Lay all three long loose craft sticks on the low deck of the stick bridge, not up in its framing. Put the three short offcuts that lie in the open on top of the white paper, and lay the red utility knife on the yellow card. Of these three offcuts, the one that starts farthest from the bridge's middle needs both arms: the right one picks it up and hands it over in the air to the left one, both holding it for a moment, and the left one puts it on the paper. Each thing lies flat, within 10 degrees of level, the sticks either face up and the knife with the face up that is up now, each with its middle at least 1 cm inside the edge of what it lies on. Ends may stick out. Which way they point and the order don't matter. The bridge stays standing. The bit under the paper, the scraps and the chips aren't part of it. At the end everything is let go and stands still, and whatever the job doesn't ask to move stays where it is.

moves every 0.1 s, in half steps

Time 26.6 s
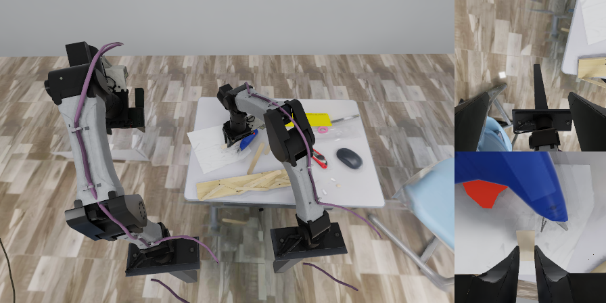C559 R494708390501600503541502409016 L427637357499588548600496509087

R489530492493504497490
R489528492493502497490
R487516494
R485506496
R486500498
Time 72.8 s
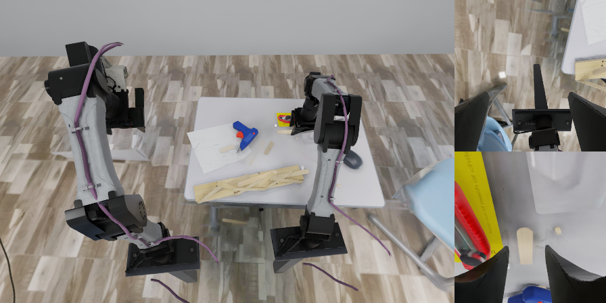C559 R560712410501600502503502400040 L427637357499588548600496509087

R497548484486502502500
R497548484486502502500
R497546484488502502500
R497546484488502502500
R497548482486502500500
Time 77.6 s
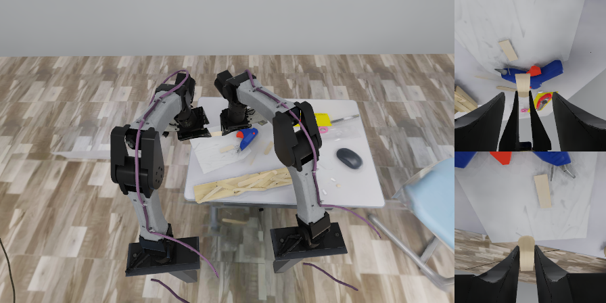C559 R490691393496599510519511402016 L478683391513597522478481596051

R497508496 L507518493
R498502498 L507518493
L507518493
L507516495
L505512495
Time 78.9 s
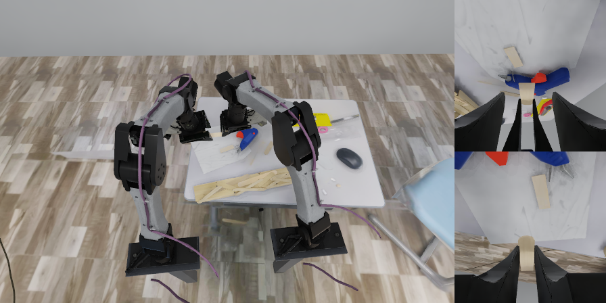C559 R490692393495599509519510402016 L479688390513598518479485597051

L500516502
L500514502496500501500
L500506502
L500504502498500500500
L500506502
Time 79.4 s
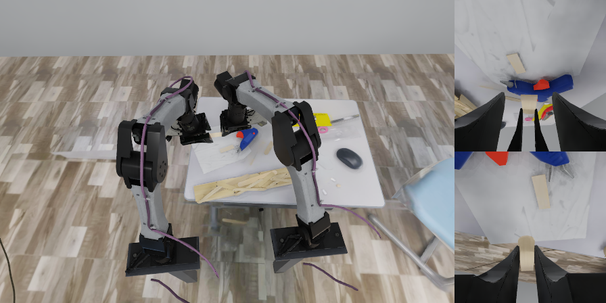C559 R490692393495599509519510402016 L479691390513598515479488597051

L500504502498500500460
L501500504500500500460
L501498504500500500475
L501496504500500500493
L501496504500500500493
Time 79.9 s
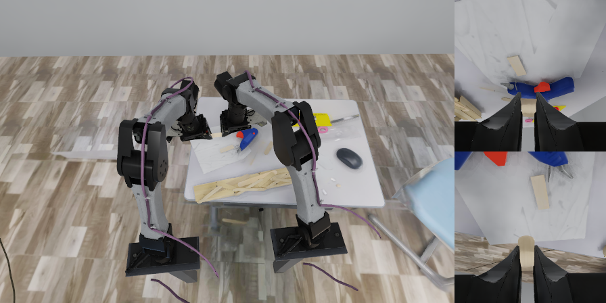C559 R490692393496600509519509402016 L479692390513598514479489597016

L501494504500500500493
L501494504
L501492506
L501492506
L501492506
L501494506
L501494504
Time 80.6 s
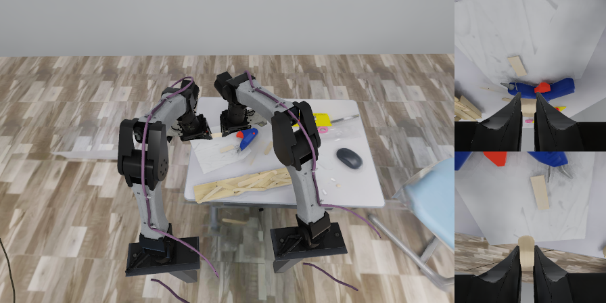C559 R490692393496600509519509402016 L479692390512598513479490597016

L501494504
L501494504
L501494504
L500494502
L500496502
L500496502
L500496502
L500496502
L500496502
L500496502
L500496502
L500496502
L500496502
L500496502
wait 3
L500496502
hold
R500500500500500500525
R500500498500500500525
R500500498500500500518
L496510490
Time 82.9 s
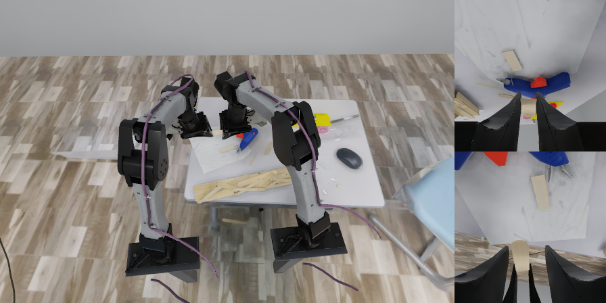C559 R490692393496600509519509402040 L480690392514598515479488597016

L496510488
L496510488
R523496502 L496510488
R544490507 L496510490
R564492508502486498500 L490512502
R581488515504474497500 L484512515
R587490514506460497500 L469526533496502503490
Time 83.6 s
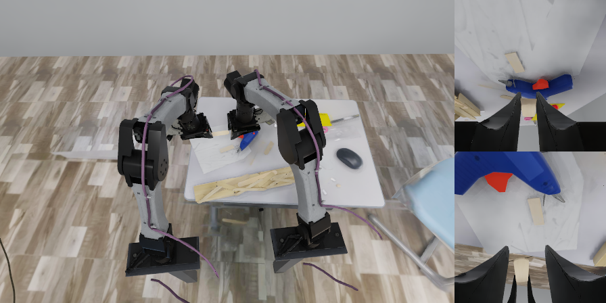C559 R499694394497600507524507403040 L480691391513598514479489597016

R585494511506452497500 L458540551495504505490
R586500506505446495500 L453564550491504506490
R584502507508442497500 L459582535489504506490
R588504506508440497500 L472578515489506506490
R590506506507438495500 L481570505491506506490
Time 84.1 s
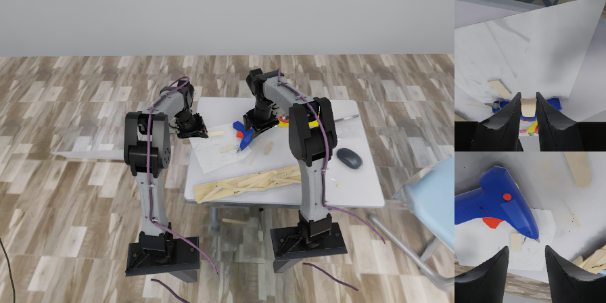C559 R517697394498600505552506415040 L474701398512599510480493598016

R584508505507438495500 L484556503493504505490
R578512504507438495500 L483554497488502504490
R569518499507442495504 L485556492486502504490
R562522498507446495500 L485554492486502504490
R550526496505452495500 L485542494490502504518
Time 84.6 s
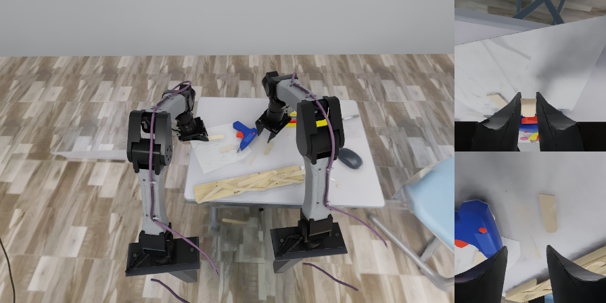C559 R530703393498600506577505437043 L474707398512599506481496598017

R540528498505458495500 L485532496492500503519
R528528496503470495500 L486526498494500503514
R521530493499480496500 L486526498494500503500
R519528495497488494500 L484510503498500502500
R518528497495494495500 L485490508505500503500
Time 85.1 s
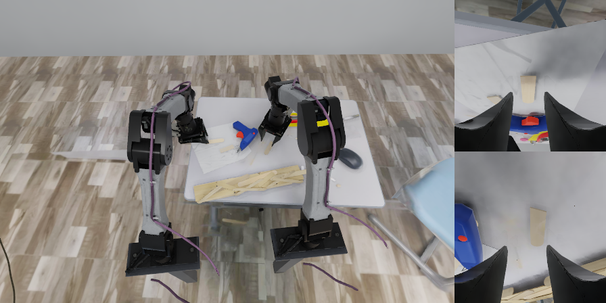C559 R534707391498600506586505450043 L474707398511599506480496598033

R516530497493496495500 L482452499507502503500
R515534495493498495500 L480414489511502502500
R514532498493500497500 L455382461512502500500
R514526498 L433368436512500500500
R514522500 L409390403508502501500
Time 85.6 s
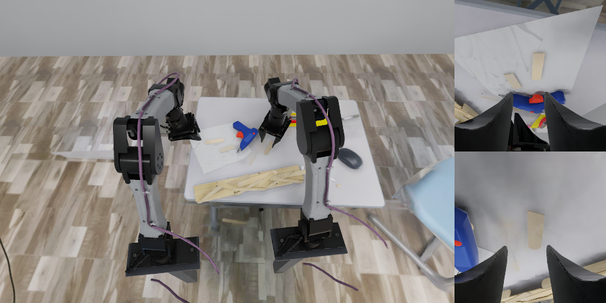C559 R534709390498600505587504451043 L466691390511599510479492597033

R514522500 L403418390
R514522500 L414442392500506500500
R514522500 L424450403500508500500
R512518498 L446462428502510500500
R508510499 L462472443502510500500
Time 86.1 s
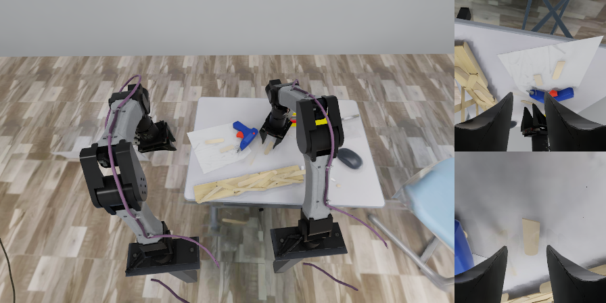C559 R535711390499600503587503451043 L449679372510599511478491597033

R502504500 L484484466502510500500
L495492479500508498500
L500494486
L500496488
L500496490
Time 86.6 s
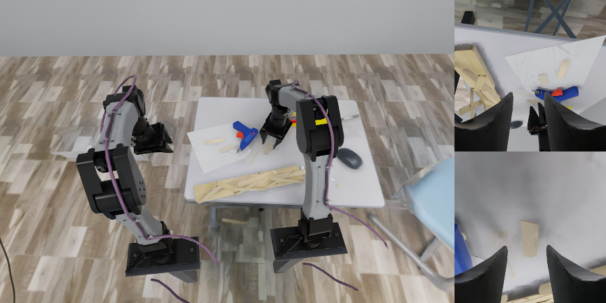C559 R536711390499600503587502451043 L448678369510599511481491598033

L500496490
L501494492
L501496496
L502496498
hold
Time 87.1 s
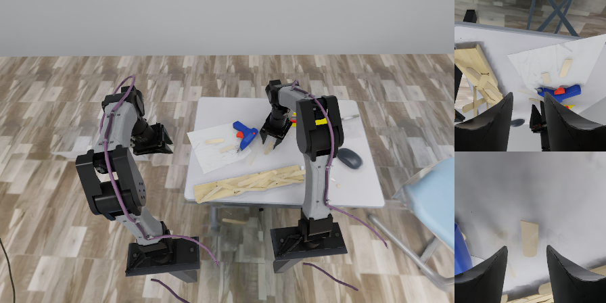C559 R536711390499600503587502451043 L448677368511599511482491598033

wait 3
R500506498
R501512496496500499500
R501514494
R501514494494500499500
R501512496
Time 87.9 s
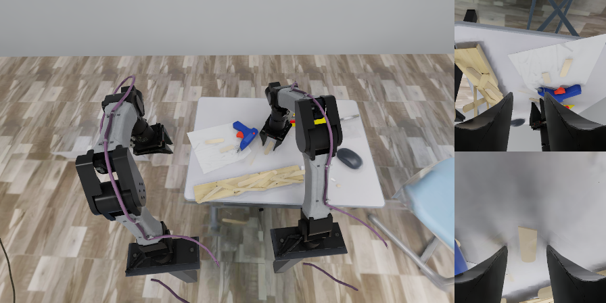C559 R536714390500600501587501451043 L448677368511599511482491598033

R501512496494500499500
R500500500500500500500
hold
R500498500
hold
R500498500500500500465
R500498500500500500465
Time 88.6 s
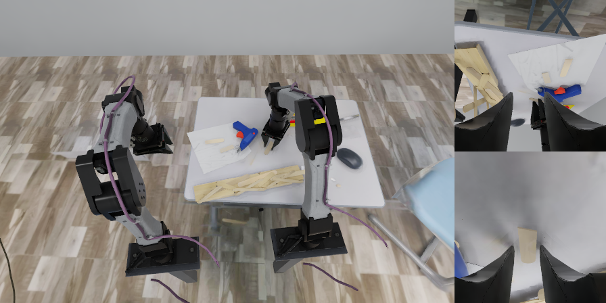C559 R536714390500600501587501451022 L448677368511599511482491598033

R500498498500500500481
R500498500500500500493
R500498500500500500493
R500498500500500500493
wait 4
R499480506506500501490
R498462512511500502490
R473430510511512502490
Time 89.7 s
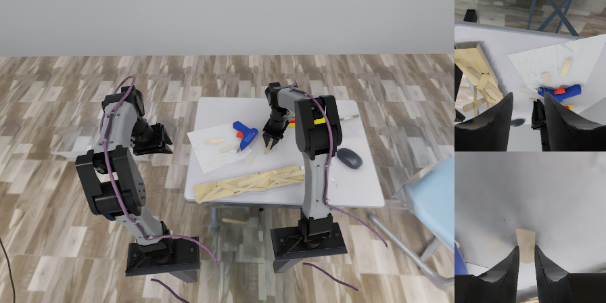C559 R536714389500600500587500450016 L448677368511599511482491598033

R451398508511524504490
R400394508515542506490
R353404507521552507490
R330430487515560506490
R326450475511564506490
